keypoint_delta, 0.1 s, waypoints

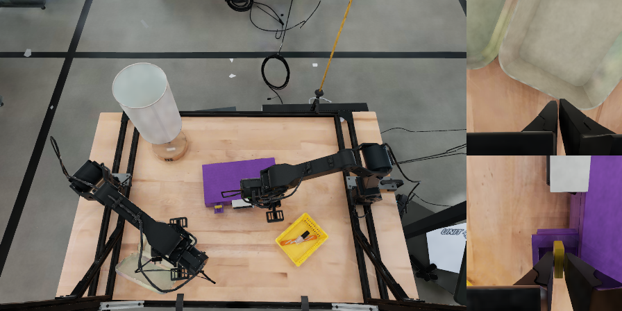R 121 988 268, -1 100 0, -10 0 99, 7. L -170 964 96, 1 100 0, -10 0 99, 0. Camera 1055, -1 91 41, 100 1 0

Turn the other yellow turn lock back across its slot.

R500500500501499486498499515 L500500499499500502499500502
